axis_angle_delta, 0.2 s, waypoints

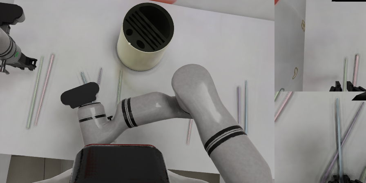R 161 47 17, 0 0 -100, 36 -93 0, 17. L 337 271 69, -1 0 -100, -9 -100 0, 19. Camera 144 11 905, 14 -9 -99, 0 -100 9

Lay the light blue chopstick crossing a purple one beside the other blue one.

right position: 0.2 0.0 -0.4; rotation: -0.03 -0.25 -0.97 0.6; gripper: 1.8
left position: 0.0 0.0 0.0; rotation: 0.34 0.17 0.92 0.1; gripper: 1.9
